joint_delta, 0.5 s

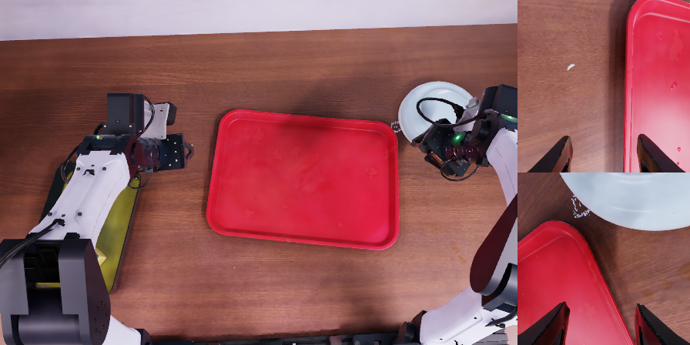R joints -22 105 71 -41 -23 20, 387 -327 87, 37 28 -89, -53 -73 -45, 40. L joints -3 99 66 -32 21 -5, 394 173 100, 37 -37 -85, -11 -93 36, 40. Camera 29 28 902, 37 -1 -93, -4 -100 0

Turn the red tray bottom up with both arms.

R532627664344483285501 L480798903203608554499
